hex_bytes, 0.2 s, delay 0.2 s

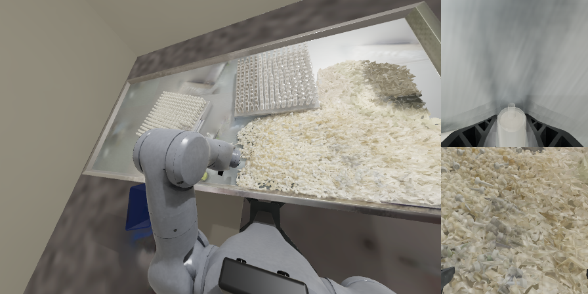R 492 519 6, -33 59 74, 92 1 40, 82. L -241 712 178, -42 90 11, -25 0 -97, 18. Camera 725, -30 88 36, 95 32 0

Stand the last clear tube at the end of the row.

8008008008008008000257DD8007B5800800800E98
